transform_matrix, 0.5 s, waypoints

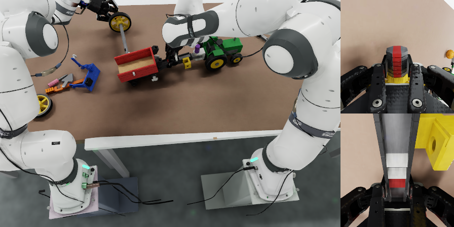R 461 -15 43, -7 25 -97, -98 -19 2, 33. L 748 225 67, 8 -70 -71, 13 -70 70, 33. Camera -235 17 914, 44 -3 -90, -6 -100 0
right matrix: 0.178 -0.982 -0.067 0.461 -0.950 -0.189 0.247 -0.015 -0.255 0.020 -0.967 0.043; gripper: 0.033
left matrix: 0.988 0.131 0.084 0.748 0.152 -0.698 -0.700 0.225 -0.033 0.704 -0.709 0.067; gripper: 0.033

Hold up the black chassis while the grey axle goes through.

right matrix: 0.183 -0.981 -0.071 0.460 -0.922 -0.196 0.335 -0.015 -0.342 0.004 -0.940 0.069; gripper: 0.000
left gripper: 0.000
